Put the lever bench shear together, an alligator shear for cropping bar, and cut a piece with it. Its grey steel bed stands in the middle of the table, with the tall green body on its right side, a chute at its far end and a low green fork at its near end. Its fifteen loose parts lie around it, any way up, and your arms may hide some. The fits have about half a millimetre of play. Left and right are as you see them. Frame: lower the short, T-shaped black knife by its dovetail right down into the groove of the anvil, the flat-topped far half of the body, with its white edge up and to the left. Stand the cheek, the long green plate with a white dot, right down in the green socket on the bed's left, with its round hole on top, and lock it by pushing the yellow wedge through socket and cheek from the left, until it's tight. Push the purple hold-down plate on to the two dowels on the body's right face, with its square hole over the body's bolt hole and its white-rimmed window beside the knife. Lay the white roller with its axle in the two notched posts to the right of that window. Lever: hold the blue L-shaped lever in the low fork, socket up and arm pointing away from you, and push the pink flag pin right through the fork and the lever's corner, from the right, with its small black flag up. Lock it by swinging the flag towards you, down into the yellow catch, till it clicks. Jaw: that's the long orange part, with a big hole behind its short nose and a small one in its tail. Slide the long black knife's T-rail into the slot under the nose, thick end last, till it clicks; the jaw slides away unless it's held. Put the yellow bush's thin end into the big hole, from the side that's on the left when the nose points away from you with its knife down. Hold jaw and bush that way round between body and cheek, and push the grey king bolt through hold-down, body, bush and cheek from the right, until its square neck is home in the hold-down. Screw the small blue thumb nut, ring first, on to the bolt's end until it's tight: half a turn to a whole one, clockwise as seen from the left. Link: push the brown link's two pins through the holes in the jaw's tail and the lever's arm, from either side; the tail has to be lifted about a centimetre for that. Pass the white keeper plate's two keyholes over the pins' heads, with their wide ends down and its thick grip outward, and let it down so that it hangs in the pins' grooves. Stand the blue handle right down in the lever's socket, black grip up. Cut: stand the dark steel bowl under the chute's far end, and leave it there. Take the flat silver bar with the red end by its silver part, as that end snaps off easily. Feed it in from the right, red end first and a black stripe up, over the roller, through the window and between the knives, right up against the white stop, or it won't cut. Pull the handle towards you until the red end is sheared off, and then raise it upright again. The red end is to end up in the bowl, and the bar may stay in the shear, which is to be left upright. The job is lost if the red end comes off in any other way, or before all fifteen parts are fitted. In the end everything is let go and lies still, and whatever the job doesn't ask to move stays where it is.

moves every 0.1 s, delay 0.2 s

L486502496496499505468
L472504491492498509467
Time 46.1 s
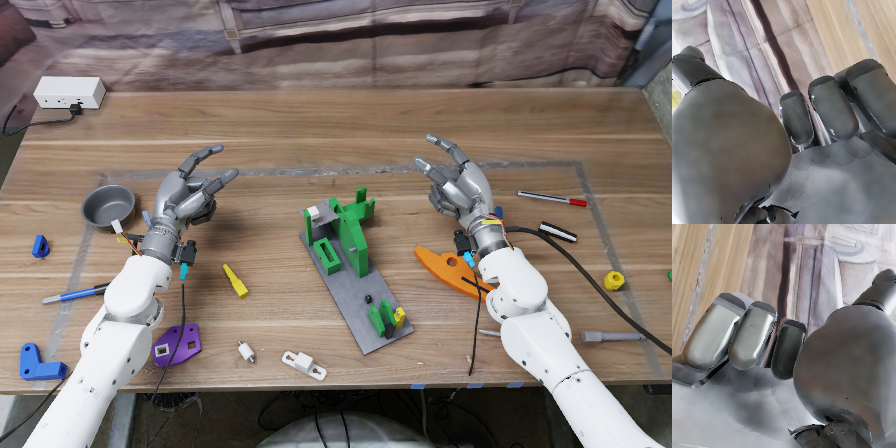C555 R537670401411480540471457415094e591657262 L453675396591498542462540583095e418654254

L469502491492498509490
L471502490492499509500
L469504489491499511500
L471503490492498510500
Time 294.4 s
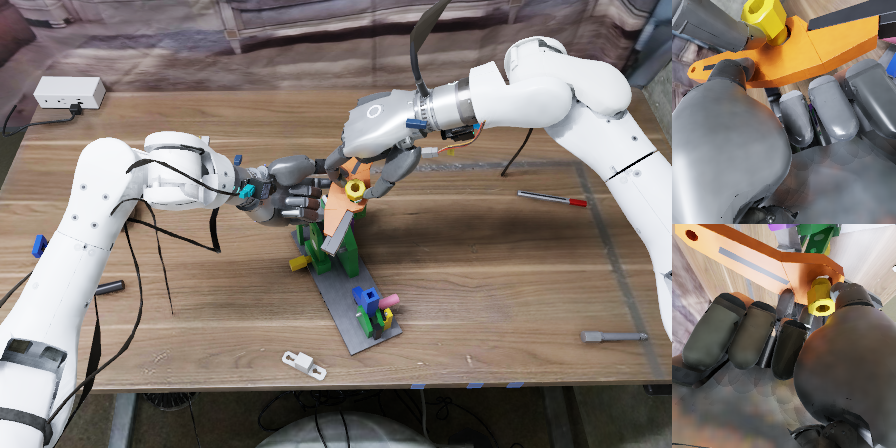C555 R508648366486599502588514454024e600619302 L504654376600503506496599513013e418637283

R501502501
R501502501
R501500500
R501498499
R502499497
R503501497
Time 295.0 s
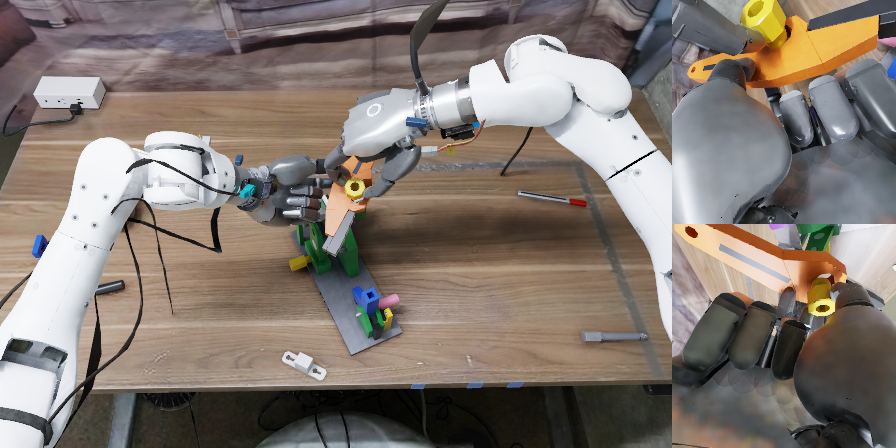C555 R508648365485599502588514454024e600619302 L504654375600502505497599513013e418637283

R502502497 L498501501
R501502498 L498501501
L499501501
L499502501
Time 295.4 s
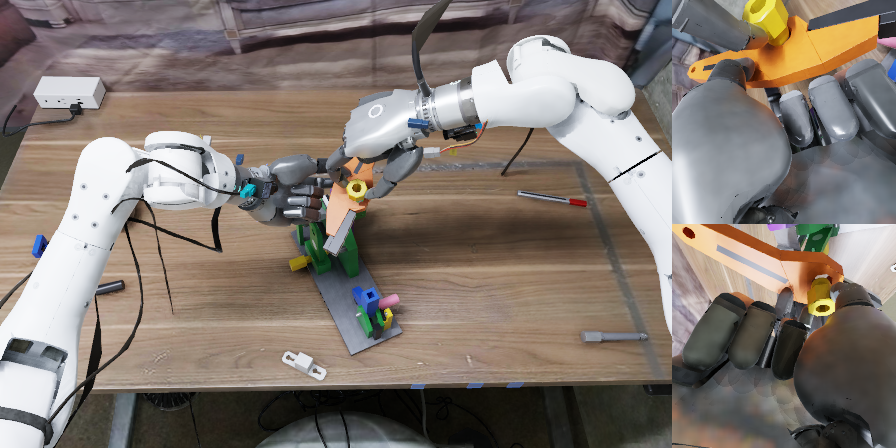C555 R509648365486599502588514454024e601619301 L505653375600502505498599513013e418637283

L499501500
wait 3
R500501501499499502490
R501501502498499503490
R501504503
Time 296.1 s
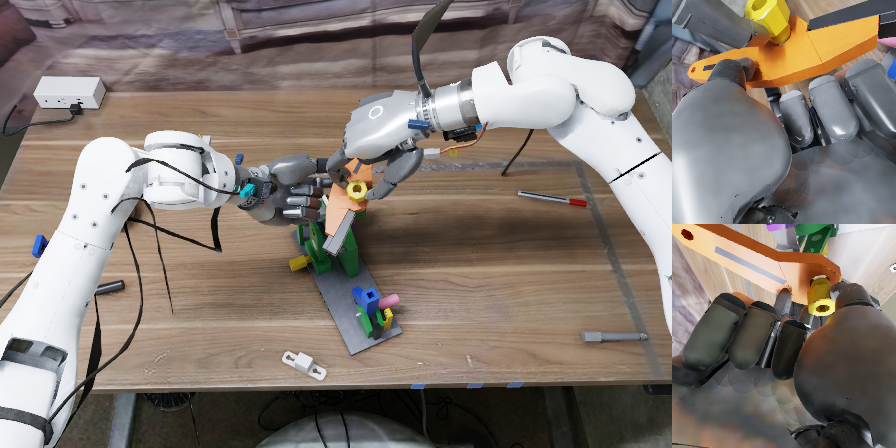C555 R509648364486599502588513454024e601620301 L504653375600502505498599513013e418637283

R500505503
R500507502
R500507502
R500508502
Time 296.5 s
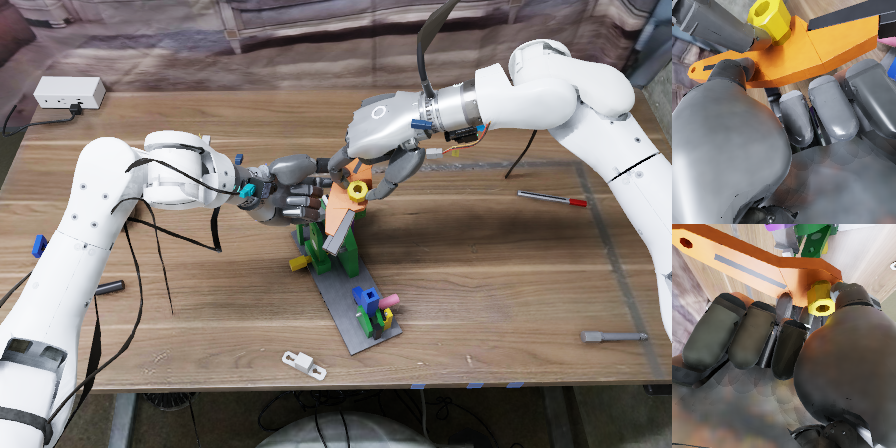C555 R509649365483599500588515454024e600620301 L504653375600502505497599513013e418637283

R500508502
R501505501
R501503501
R501503501
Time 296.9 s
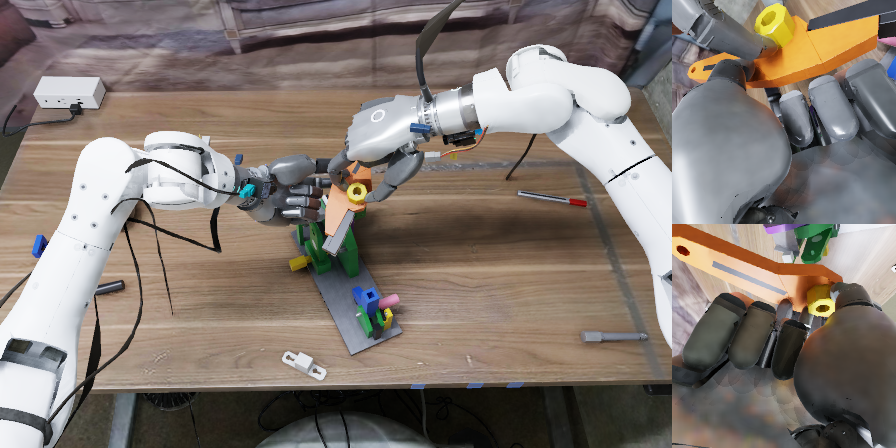C555 R509651366483599500588515455024e600620301 L504654375600502505497599513013e418637283

R500500500
hold
hold
hold
hold
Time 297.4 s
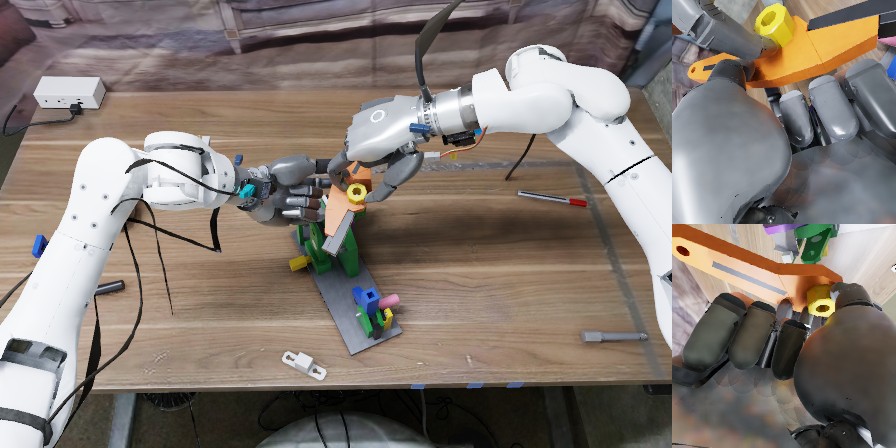C555 R509651366483599500588515454024e600620301 L504654375600502505497599513013e418637283

R500500500500500500514
R500500500500500500510
R500500500500500500508
L499501501
L499501501
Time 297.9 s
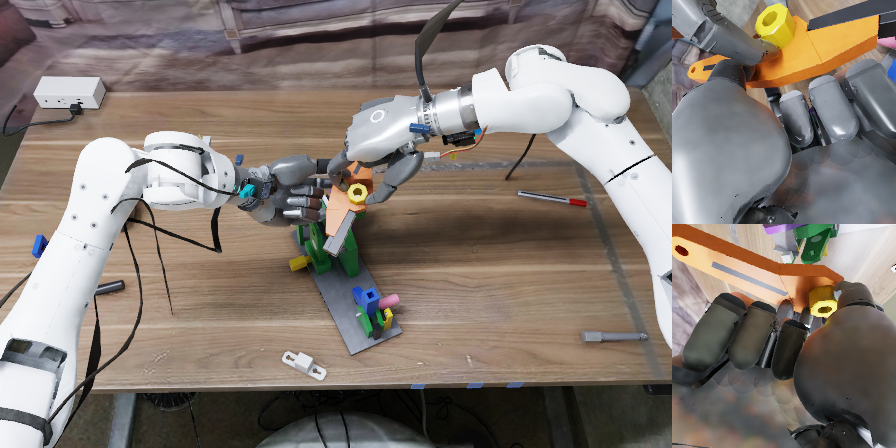C555 R509651366483599500588515455030e600620301 L504653375600501505498599513013e418637283

hold
R501494500
R501488500
R502476500 Le489490501
R503468500 Le485487501
R516480496503504496506 L498502500
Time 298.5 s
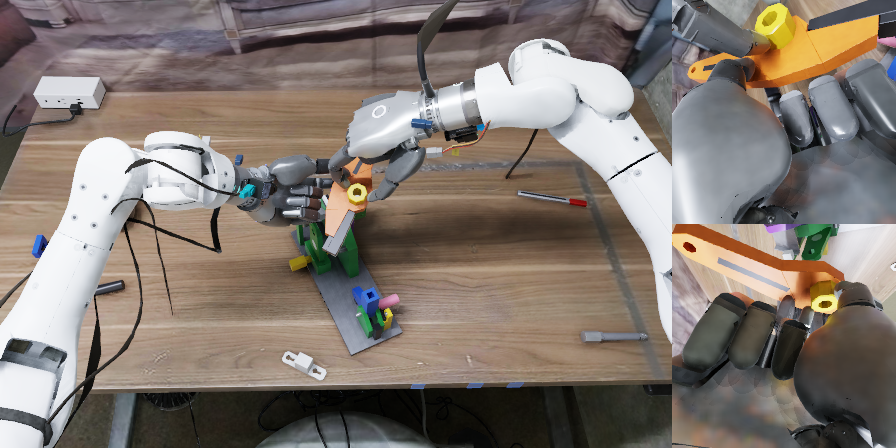C555 R509648366483599500588514454030e601619301 L504653375600501505498599513013e418637283

R528496491505508491506
R524504489504507492500
R521505487504506493500 L500498500504504501490e484482503
R527508486504508491500 L499497500509508503490e482478504
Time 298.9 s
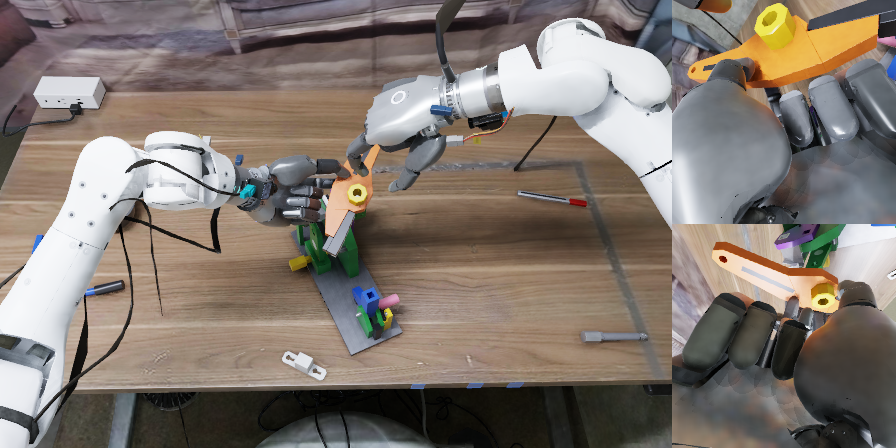C555 R516642365490599504585511449035e606616299 L504654375600502505497599513013e415634283

R524508488503507492500 L497498500509508504490
R522509487503507492500 L500498497508509502490
R528511487504508491500e524491473 L500498497510510502490
R524510487504507492500e521489476 L499498498508508502490
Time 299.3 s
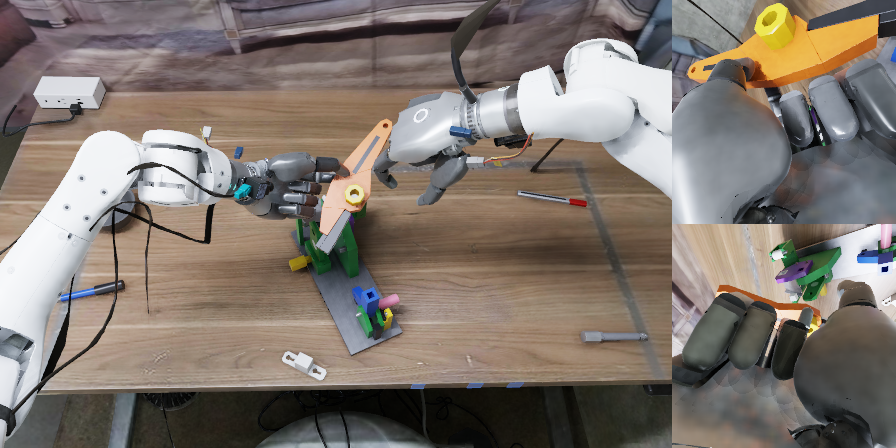C555 R526645362501600510580505441035e615616291 L504653375600505497495597522013e411629284

R523512487504507492500 L500498497508508502490e488484501
R525514486504508491500 L500499497510510503490e487482501
R523513487503507492500 L499500497509509503490
R522514487503506492500 L500500496508509502490
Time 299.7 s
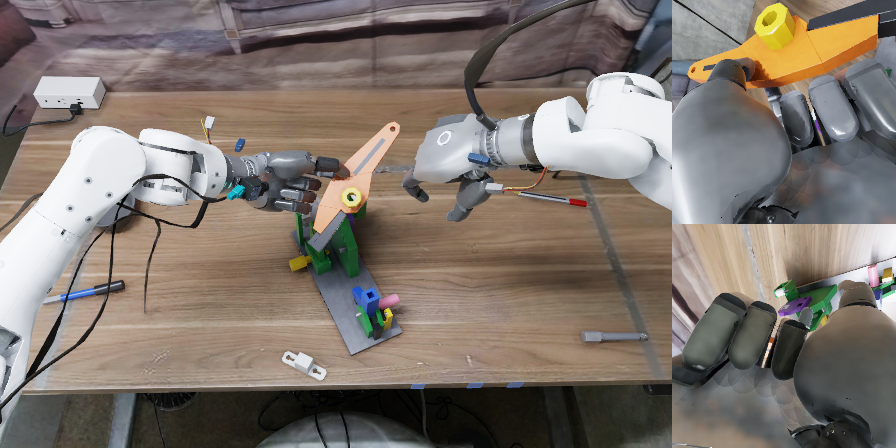C555 R539649358517597516571499430035e625612280 L504652375598511484496593537013e408626285

R526516487503508491500 L500500497510510503490
R523516487503507492500 L499500498509509503490
R522517487503507493500e506501478 L500499497508509502490
R525520486503508492500e505504477 L499500497509509502490
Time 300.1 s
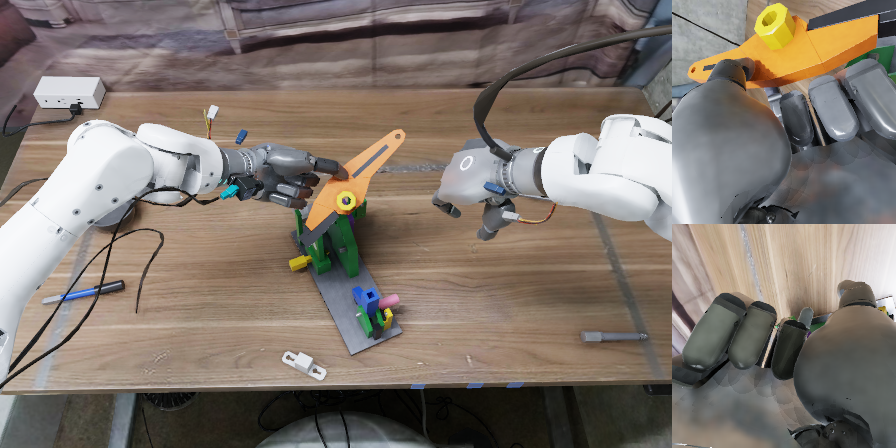C555 R549654355529594518563495423035e630608272 L504652375595517475497588548013e406622285

R524520486503507492500 L499501497509509502490
R523520486503507492500 L499501496509509503490
R524522486503508492500e503503482 L499501496509509503490
R523523485502507492500e500511483 L498501496509509503490
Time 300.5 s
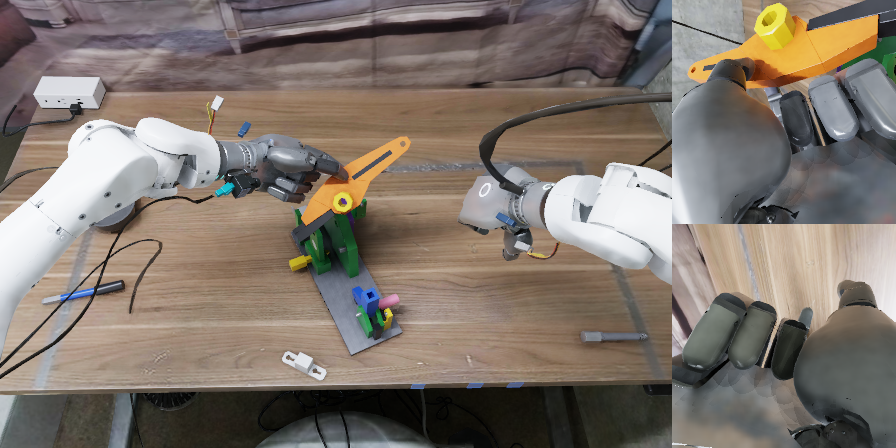C555 R561662351543588520552494415035e633607262 L504652374590526466500580561013e404619285

R522524485501507493500 L498502496508509502490
R524524486502508492500 L498503497508509502490
R524526485502508492500e498518484 L497503498509509503490
R522528484502507493500e496527482 L497503497509510503490
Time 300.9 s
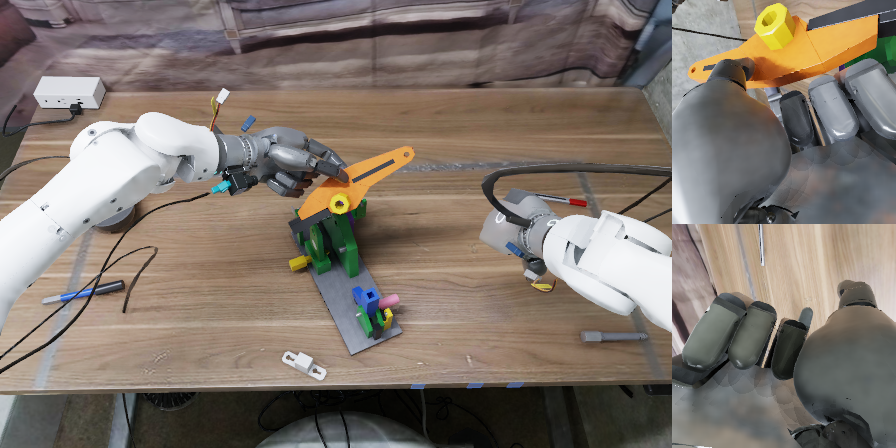C555 R570668348554582519543493410035e634608257 L504652373585533459505572569013e404618285

R523529484502508493500 L497503497509510503490
R524529485502508493500 L497504497508509503490
R523531485501508493500 L498504497508509503490
R523532485501508493500e490529482 L498504497509509503490
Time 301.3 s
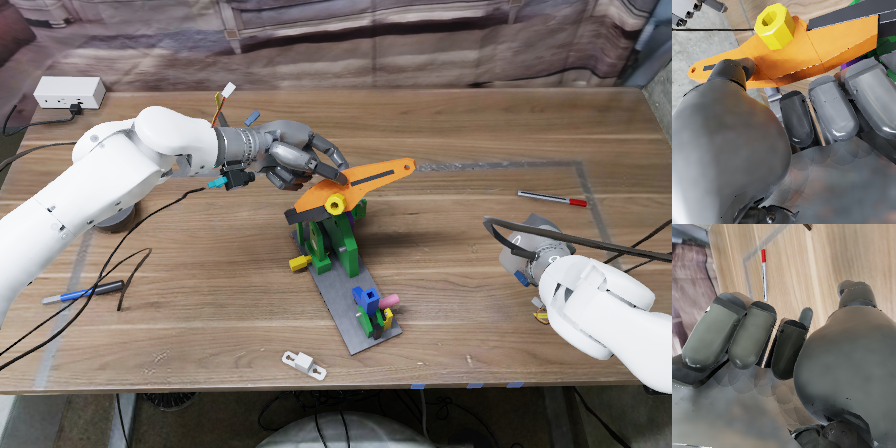C555 R583678345566573518530495405035e633616250 L504652373577544453512561578013e404616286

R522532485501508493500e489531481 L498503496509509503490
R523533485500508493500 L498504496509510503490
R523532486501507493500 L498504496509510503490
R522531487501507494500 L498505497508509502490
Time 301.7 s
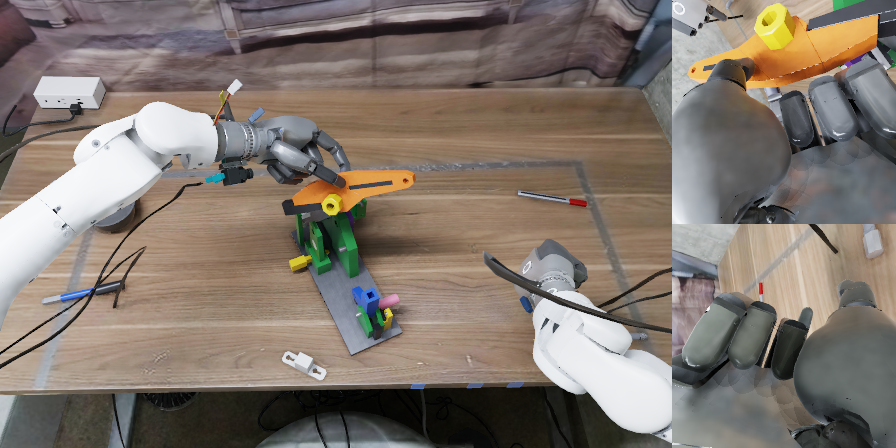C555 R593688341576564513519497402035e630625244 L504653373569554451519551584013e404616287

R521533487500506495500 L498505497508509503490e504504502
R522534490501505495500e488520485 L497506496509510503490
R522534491501505496500e487520485 L498504496508510502490
R513523491499504498500 L497507496510511503490
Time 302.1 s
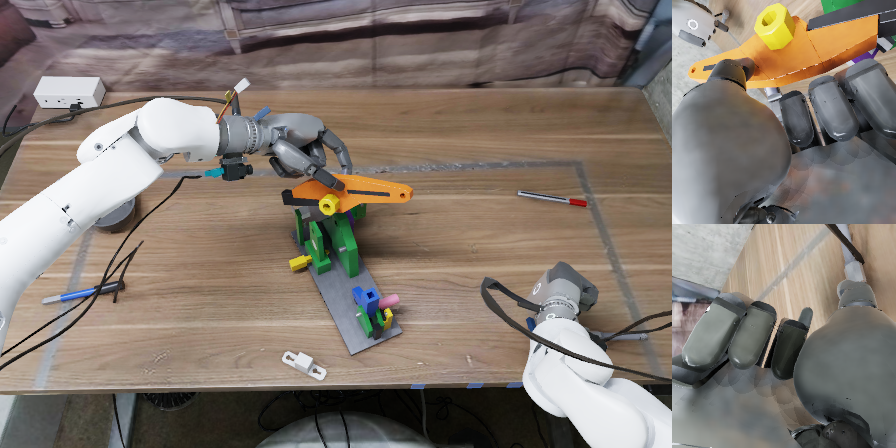C555 R602699339582557508510500401035e627632240 L504654372560563451528541587013e406617289

R504508495 L497508496513513504490
L497507496513514505490
L497508496513513505490
L497508497513513504490
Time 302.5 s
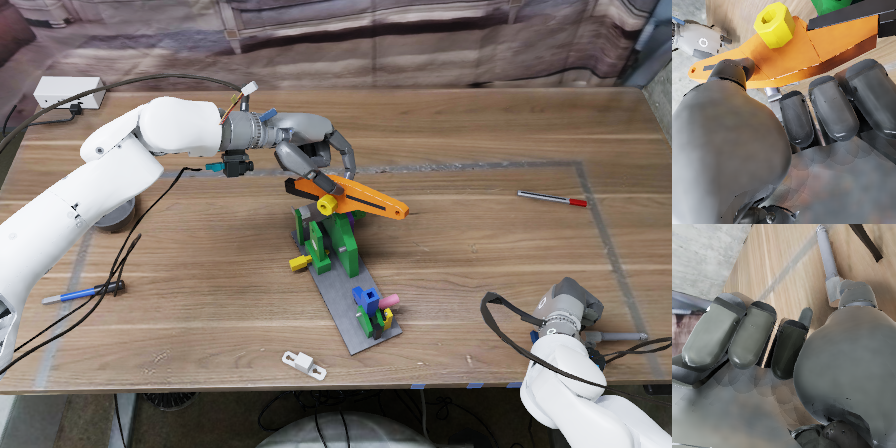C555 R607706337584554505506500400035e624636237 L504656372548574453541528587013e408617291

Re496504494 L496509496513514504490
Re496505493 L496510497513514505490
L496509497513513505490
L496509497513513505490
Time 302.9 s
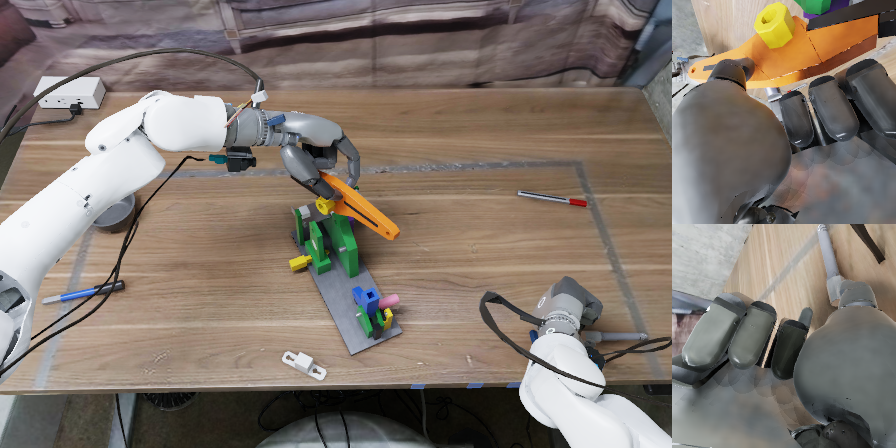C555 R607706337584554505506500400035e623637236 L504659371535585461555514582013e412617294

L496510497514514505490
L496511497514514505490
L496511497513513504490
Re495505493 L496513497509509503490
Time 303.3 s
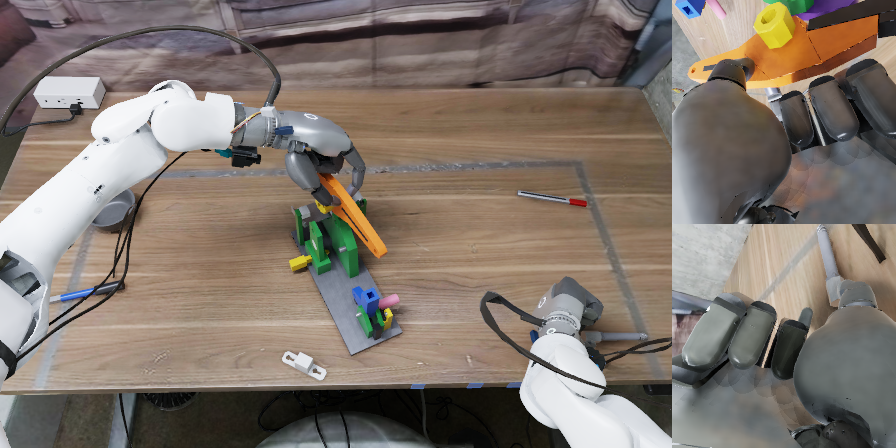C555 R607706337584554505506500400035e623638235 L504662370523594474570503572013e416615297

Re495506492 L496514497504506502490
L495514497502504502490
L495513498502503502490e504505500
L495511498502502502490e503505499
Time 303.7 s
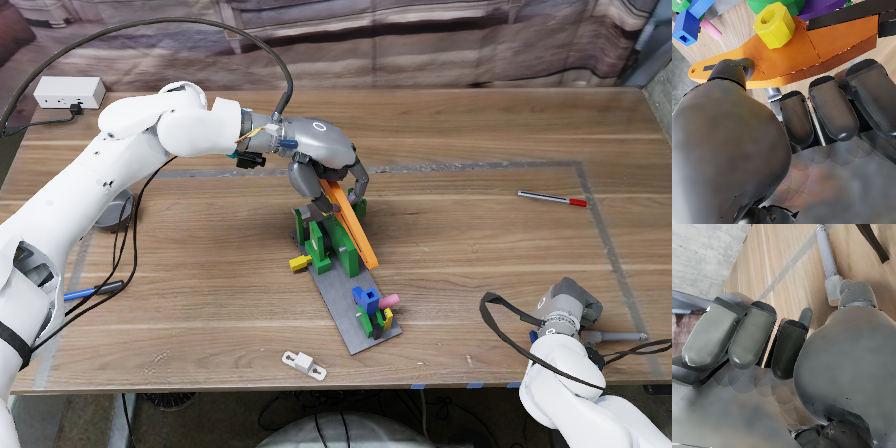C555 R606706337584554505506500400035e622639234 L504666370517597483577497563013e419615300

L496510497501502501490
L496510497501502501490
Re495505493 L496511497501502502490
Re494506492 L496509497
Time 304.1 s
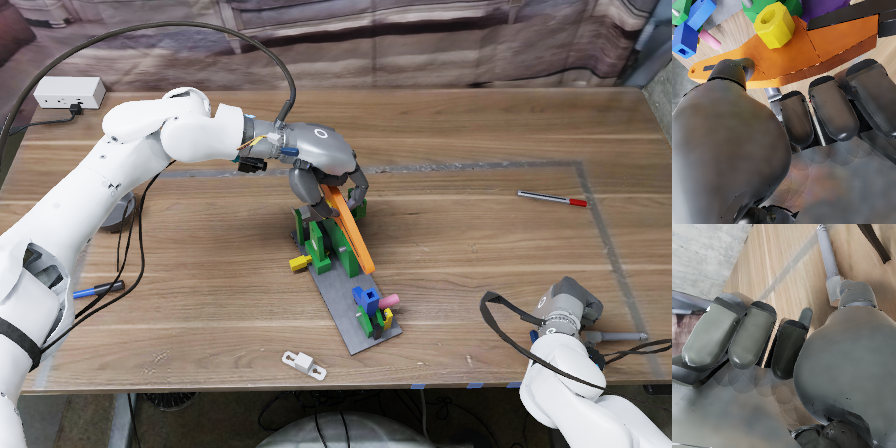C555 R607706337584554505506500400035e622639234 L504669370516598486579496561013e421616300

L496506497
L495505497
L495505497
L495505496
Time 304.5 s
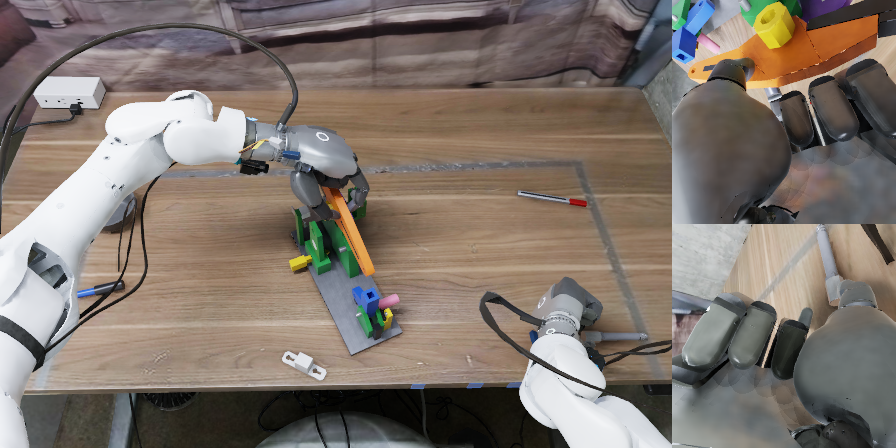C555 R607706337584554505506500400035e620640232 L504671370515598487579496561013e422617300

L495504496
L496503498
L498502499
hold
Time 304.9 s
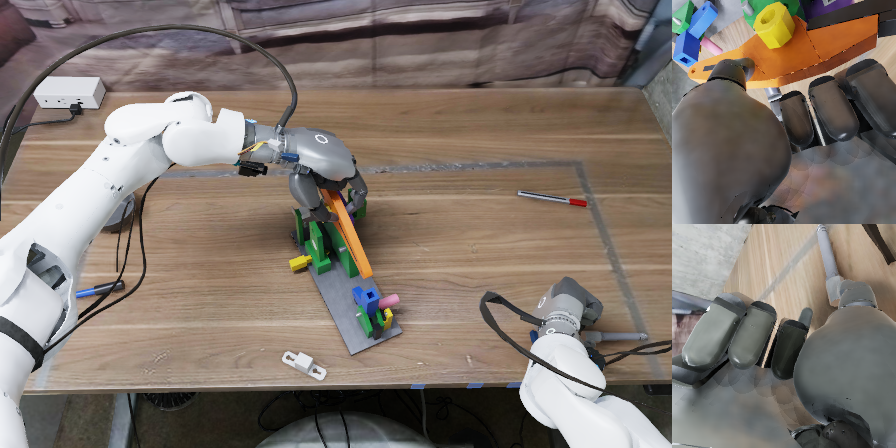C555 R607706337584554505506500400035e620641232 L503672370514598486580497560013e422617300

hold
hold
L499502501501501500490
L498505503
L500504503
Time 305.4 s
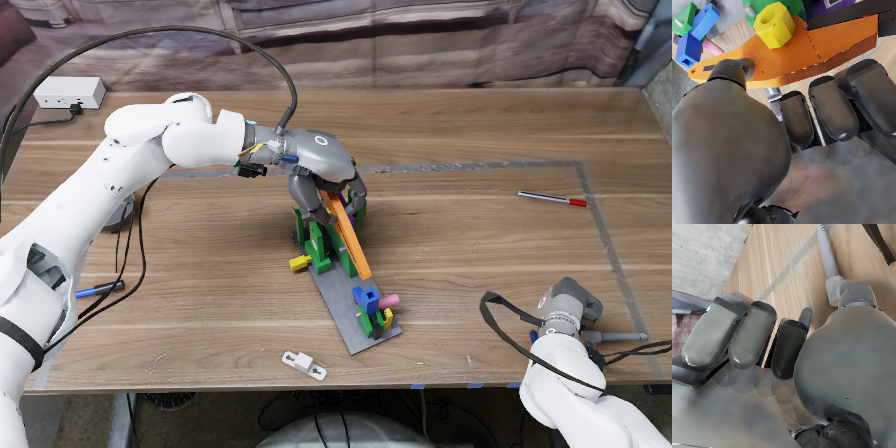C555 R607706337584554505506500400035e620641232 L503672369514598486580497560013e421617300

L501501502
hold
hold
hold
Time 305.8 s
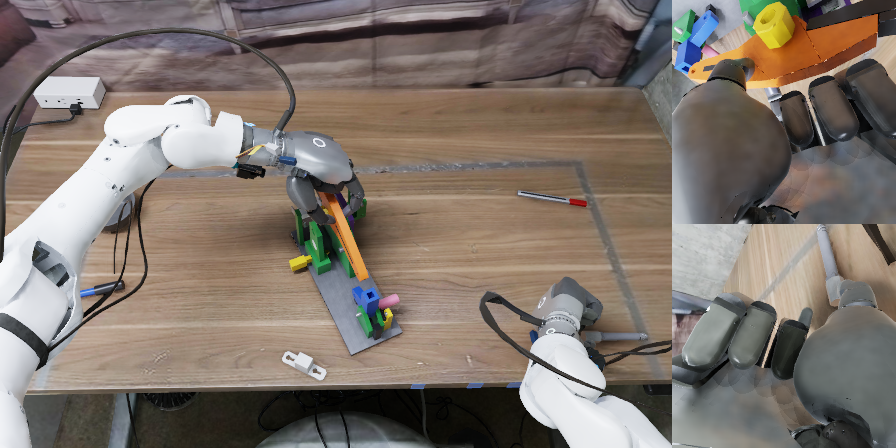C555 R607706337584554505506500400035e620641232 L502674370514598486580497559013e423617301

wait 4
L501501500
L502502499500500501490
L501502499
hold
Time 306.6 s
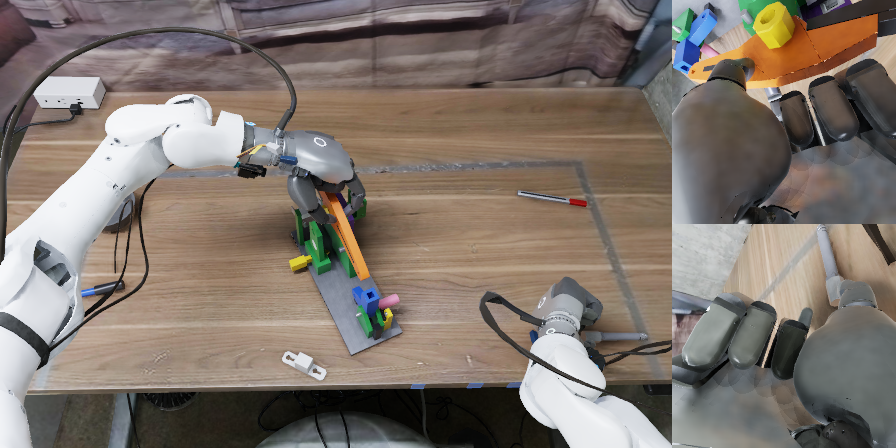C555 R607706337584554505506500400035e620641232 L502674370514598487580497559013e423617301

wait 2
L499502500
L499504500
L499505499
L500505499
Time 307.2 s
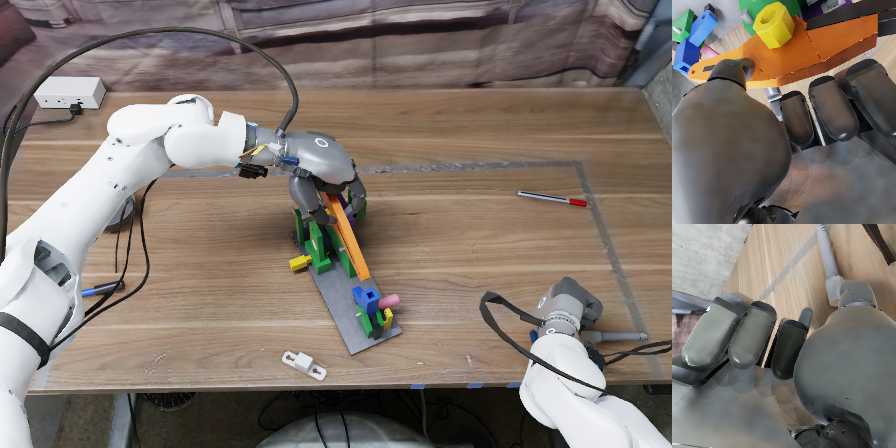C555 R607706337584554505506500400035e620641232 L502674370513598487580497559013e423617301

L500506499
L501507499
L501506499
L501507499
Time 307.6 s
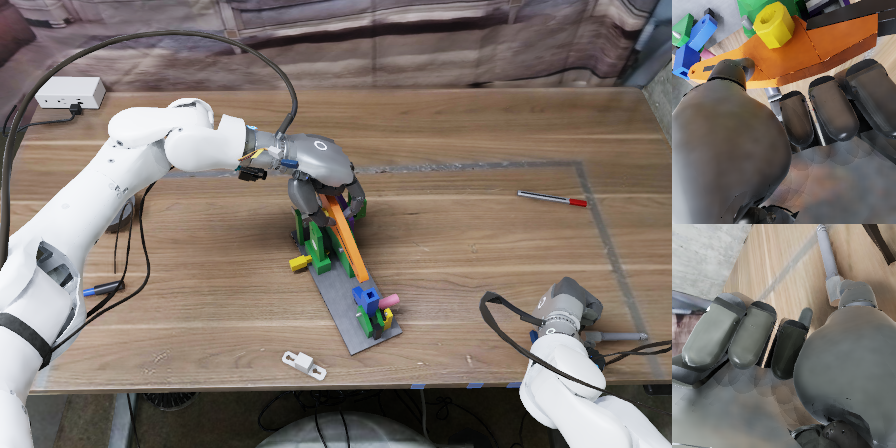C555 R607706337584554505506500400035e620641232 L502676370513598487580497559013e424617301

L500508499
L500506499
L501506499
L501507499
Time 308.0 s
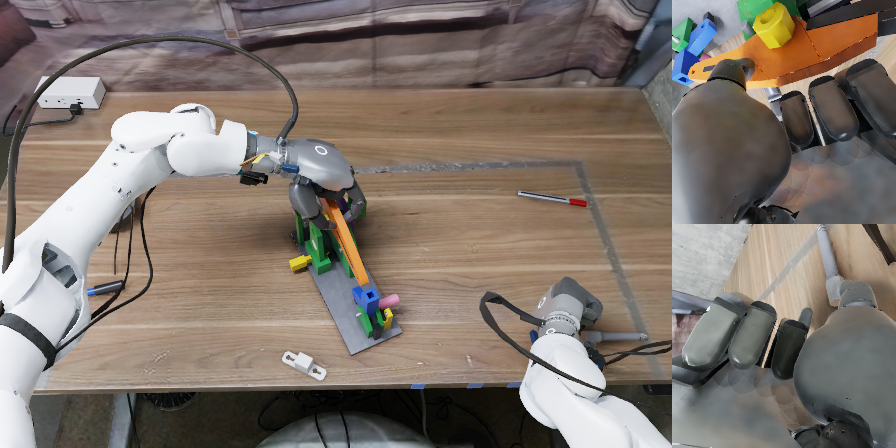C555 R607706337584554505506500400035e620641232 L502678370513598487580497559013e424618301

L501506499
L500507499
L501507499
L500506499
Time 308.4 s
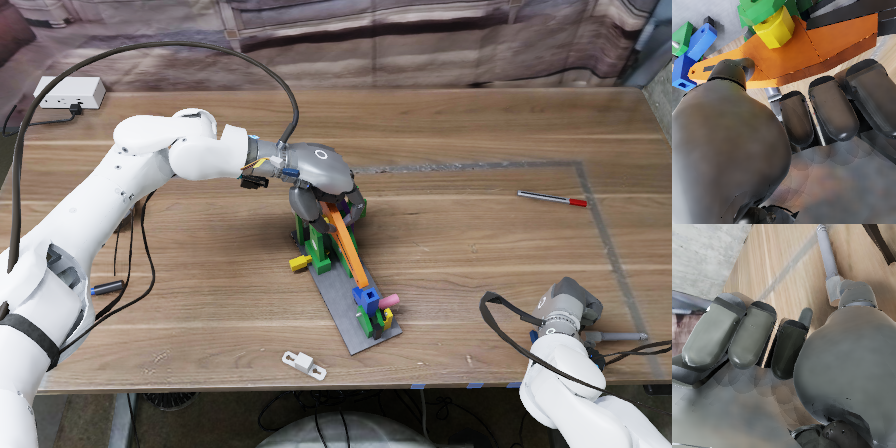C555 R607706337584554505506500400035e620641232 L502681370513598487580497559013e425618301

L500506499
L501507500
L501506499
L501503499
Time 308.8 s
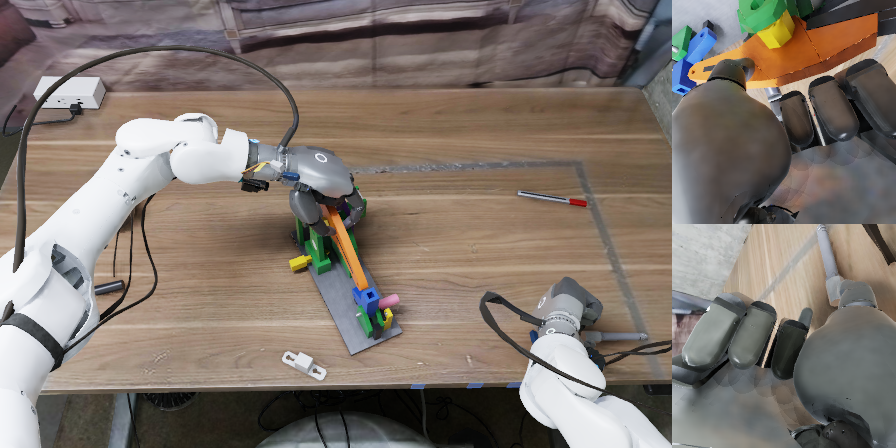C555 R607706337584554505506500400035e620641232 L502683370513598487580497559013e426619301

hold
hold
hold
hold
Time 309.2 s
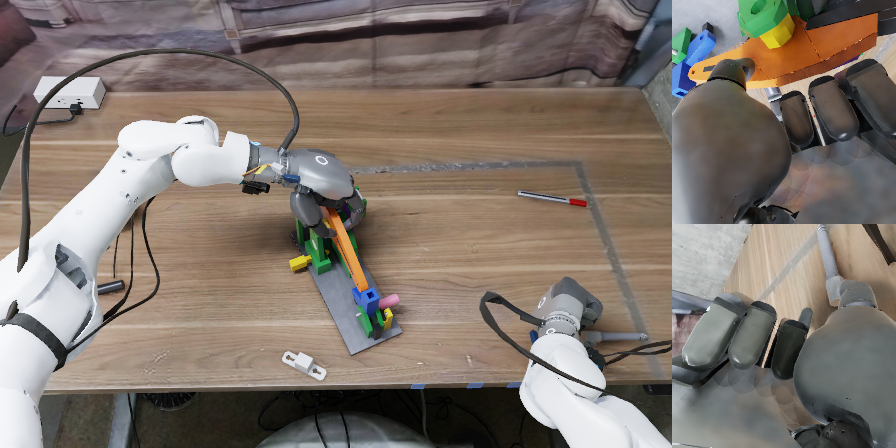C555 R607706337584554505506500400035e620641232 L502684370513598487580497559013e427619302

R501501500492499500500
R501502500484499500500
R502495506483500499500
R502494509483500499500
R502496508482500500500
R501497508482500500500
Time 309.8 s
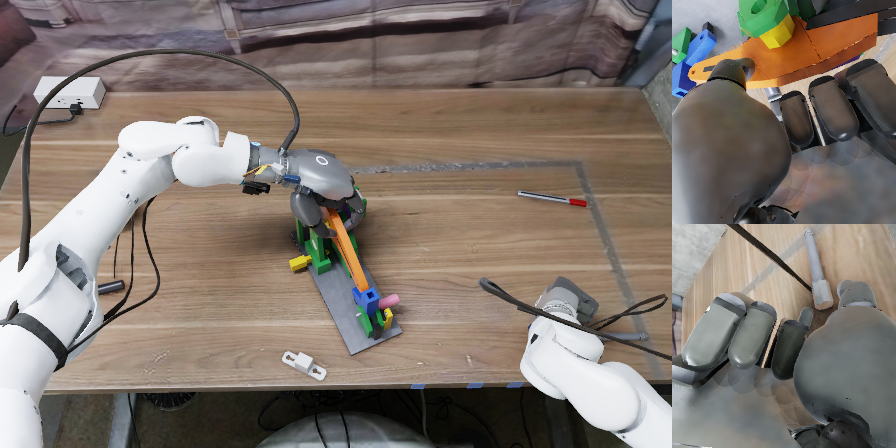C555 R607708335584554493506477403035e621639241 L502684370513598487580497559013e427619302

R502497508482500499500
R510497504480500497500e518433577
R510500498476500497500e505444570
R514497499475501496500e496452565
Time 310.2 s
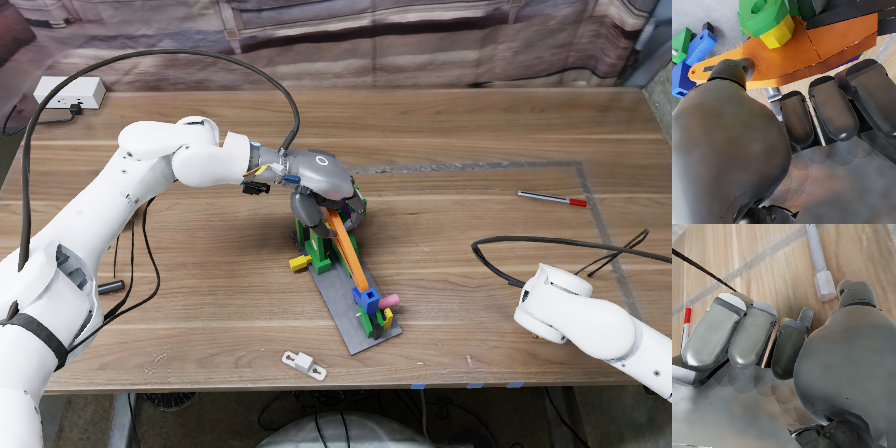C555 R604709337584552482508456411035e624629262 L502684370513598487580497559013e427619302

R516497501481501497500e494466547
R500500500500500500500
R500500500500500500500
R493501495495499502500
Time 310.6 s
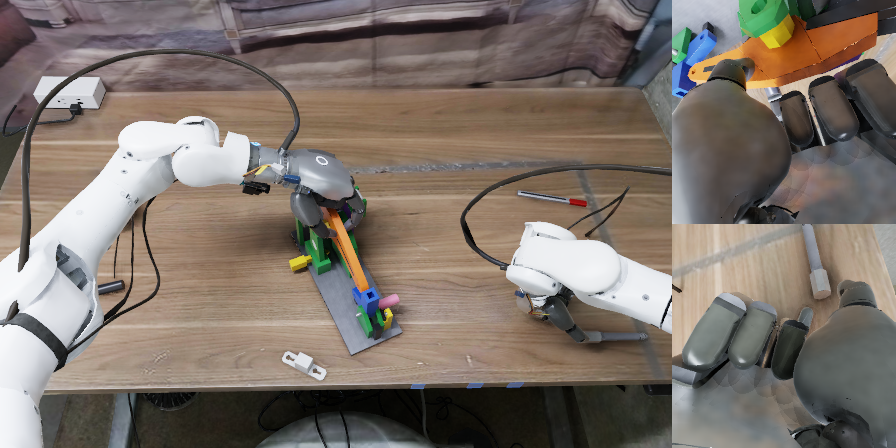C555 R605709338584546472508438422035e623616280 L502684370513598487580497559013e427619302

R498500500497500501500
R499503500500500500464
R499505500500500500464e498507498
R500504499500500500494e499506498
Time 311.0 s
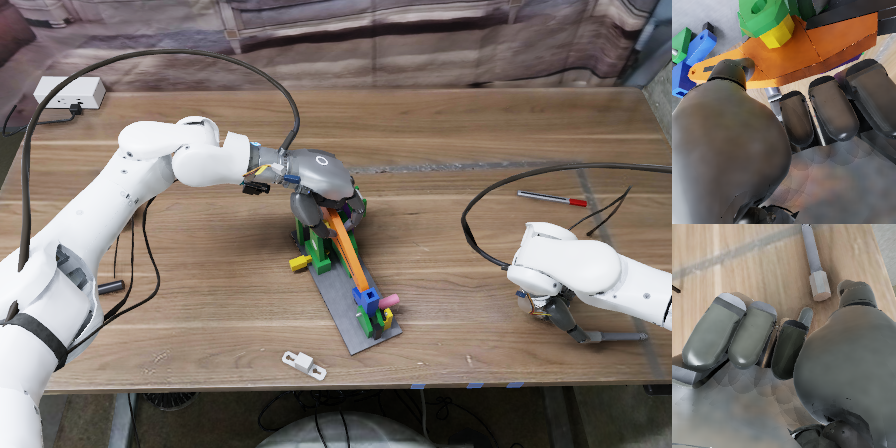C555 R604709337584546472509437423035e624615280 L502684370513598487580497559013e427619302

R500501498
R501500500
R501499500
R501499500500500500537
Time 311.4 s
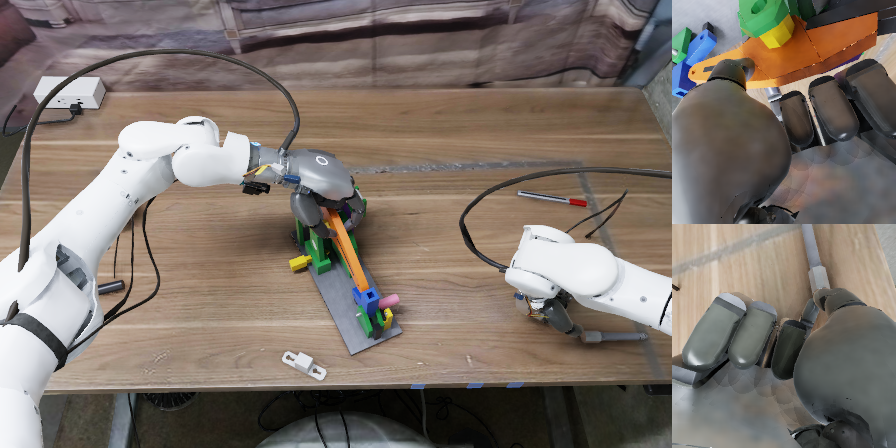C555 R604710337584546472509437423000e623616280 L502684370513598487580497559013e427619302

R501500500500500500537
R500500500500500500521
R499503501
R499503501
R499503502
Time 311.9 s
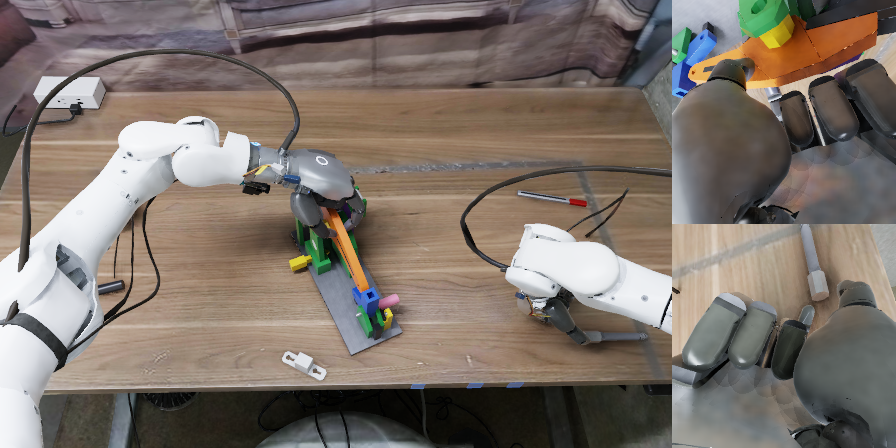C555 R604709337584545471508436423033e623616280 L502684370513598487580497559013e427619302

R499503502
R499503502
R499503502
R499503502
R499503502
R499503502
R499503502
R499503502
R499503502
R494496502
R489490501
R482482502
R483476502
R491483502
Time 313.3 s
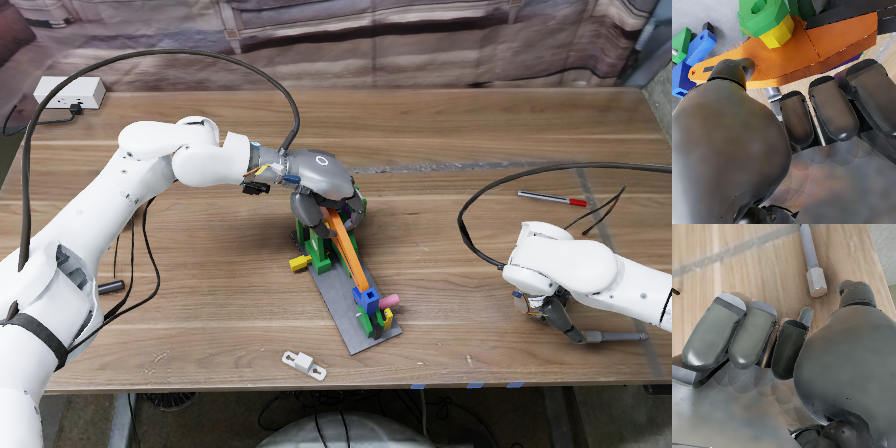C555 R601707337584546471509436423035e623614281 L502684370513598487580497559013e427619302

R498493501
hold
hold
hold
